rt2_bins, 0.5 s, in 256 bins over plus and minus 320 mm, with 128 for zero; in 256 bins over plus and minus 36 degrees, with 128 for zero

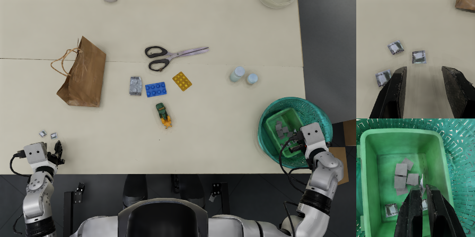R 244 -428 99, 62 3 -78, 34 -91 23, 3. L 210 359 39, 74 16 -65, 22 -97 1, 36. Camera 163 4 855, 17 -6 -98, 0 -100 6

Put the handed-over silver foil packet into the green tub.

0 128 128 128 128 128 128 255 128 128 128 128 128 128 144
